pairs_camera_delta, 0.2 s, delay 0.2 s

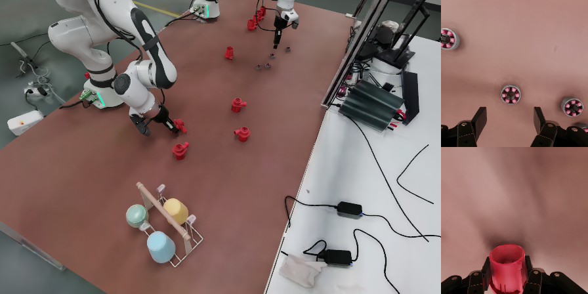R -214 -91 1085, 28 35 89, -61 -66 45, 46. L 337 -630 1459, -6 61 79, -17 78 -61, 60. Camera 859, 6 -60 -80

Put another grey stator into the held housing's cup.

R: position x=+0 y=-1 z=+1 rotation rx=+0.2 ry=+0.0 rz=-0.1 grip=-40 | L: position x=+2 y=+1 z=+1 rotation rx=+0.6 ry=-0.4 rz=-0.3 grip=+1
